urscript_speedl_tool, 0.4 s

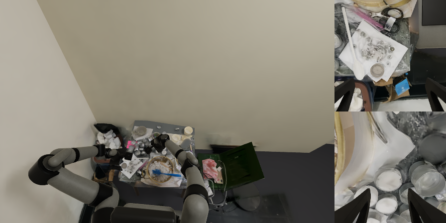R -34 1132 592, 0 100 0, -64 0 76, 47. L -257 1022 436, 30 95 -3, -12 1 -99, 89. Camera 1177, 2 76 65, 100 -3 0

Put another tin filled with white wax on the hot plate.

speedl(in_tool([0.005, -0.001, 0.048, 0.00, 0.00, 0.00]), a=5) # right
rq_move(118) # right
speedl(in_tool([0.000, 0.000, 0.000, 0.00, 0.00, 0.00]), a=5) # left
rq_move(0) # left
